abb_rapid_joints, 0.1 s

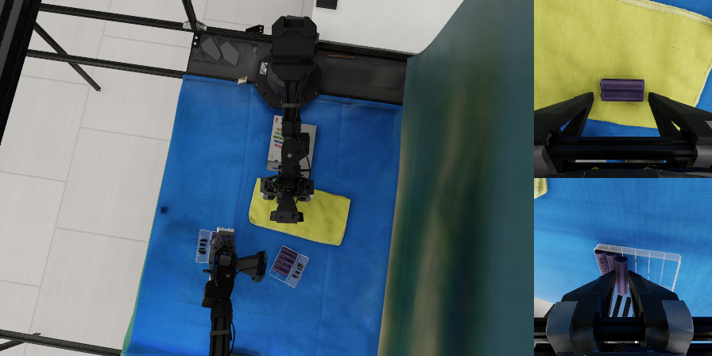R joints 13 12 34 22 23 85, -121 -78 29, -21 32 -92, -2 -95 -32, 12. L joints 8 10 31 -2 38 3, 50 94 29, 2 -19 -98, -99 -11 0, 65. Camera 25 -94 1302, -3 18 -98, 99 16 0
T_ROB_R: MoveAbsJ [13.3,11.8,34.1,21.6,23.5,84.7], vmax, fine, tool0;
T_ROB_R: g_MoveTo 12.3;
T_ROB_L: MoveAbsJ [8.2,10.1,30.6,-2.1,37.9,2.9], vmax, fine, tool0;
T_ROB_L: g_MoveTo 65.1;

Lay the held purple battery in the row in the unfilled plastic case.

T_ROB_R: MoveAbsJ [12.8,11.9,34.7,21.4,23.5,84.8], vmax, fine, tool0;
T_ROB_R: g_MoveTo 6.3;
T_ROB_L: MoveAbsJ [8.1,10.2,30.9,-2.4,37.8,3.4], vmax, fine, tool0;
T_ROB_L: g_MoveTo 66.7;
